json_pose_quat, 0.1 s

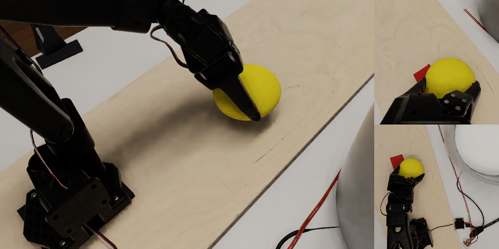R 228 -54 44, 56 -12 -82, -50 -84 -22, 66. Camera -3 -244 312, 39 53 -76, 71 -69 -11
{"arm": {"position": [0.228, -0.054, 0.044], "rotation": [0.028, -0.911, 0.286, -0.297], "gripper": 0.066}}

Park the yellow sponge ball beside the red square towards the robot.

{"arm": {"position": [0.195, -0.029, 0.039], "rotation": [0.040, -0.919, 0.252, -0.299], "gripper": 0.051}}
